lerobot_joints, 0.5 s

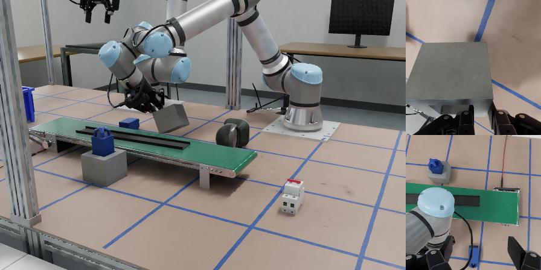R joints 93 -101 95 -101 -89 -2, 480 -215 421, 29 3 -96, 8 -100 0, 74. L joints -122 -126 -76 -105 82 -54, 359 -63 99, -60 18 -78, 27 -87 -42, 22. Camera 1584 780 505, -83 -45 -32, -48 88 0
{"right_j1.pos": 92.8, "right_j2.pos": -101.3, "right_j3.pos": 94.7, "right_j4.pos": -101.3, "right_j5.pos": -89.0, "right_j6.pos": -2.0, "right_grip.pos": 85, "left_j1.pos": -121.9, "left_j2.pos": -126.3, "left_j3.pos": -76.4, "left_j4.pos": -104.6, "left_j5.pos": 81.6, "left_j6.pos": -54.1, "left_grip.pos": 25}

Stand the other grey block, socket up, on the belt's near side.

{"right_j1.pos": 93.4, "right_j2.pos": -110.7, "right_j3.pos": 123.6, "right_j4.pos": -120.7, "right_j5.pos": -89.2, "right_j6.pos": -1.3, "right_grip.pos": 84, "left_j1.pos": -112.5, "left_j2.pos": -132.6, "left_j3.pos": -67.1, "left_j4.pos": -114.8, "left_j5.pos": 74.7, "left_j6.pos": -15.7, "left_grip.pos": 0}
